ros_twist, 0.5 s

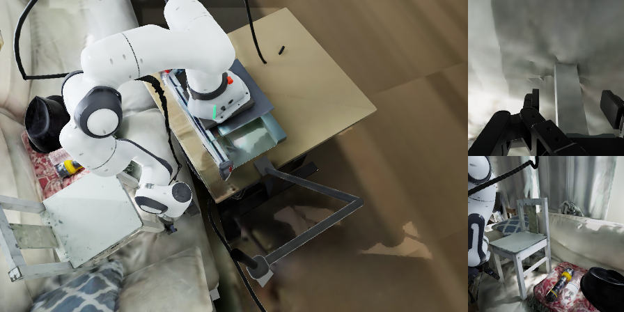R 360 212 36, 35 -10 -93, 1 99 -11, 64. Camera 243 591 1358, -20 -34 -92, -86 51 0

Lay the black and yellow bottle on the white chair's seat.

twist: {linear: {x: -0.034, y: -0.184, z: 0.093}, angular: {x: -0.44, y: 0.40, z: -0.10}}
gripper: {position: 0.056}
